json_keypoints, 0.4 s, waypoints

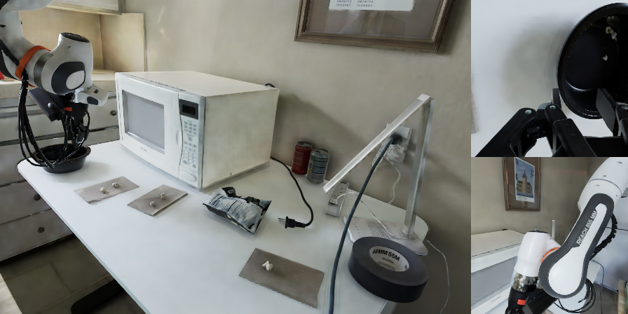R 404 468 121, 2 34 -94, -4 94 33, 42. Camera 60 -517 471, 71 60 -37, 67 -74 8
{"arm": {"points": [401.9, 428.1, 234.3, 405.1, 439.1, 110.8, 402.4, 497.7, 131.7]}}

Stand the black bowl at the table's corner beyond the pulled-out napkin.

{"arm": {"points": [396.6, 424.1, 252.4, 395.9, 435.0, 129.0, 394.3, 493.4, 149.7]}}
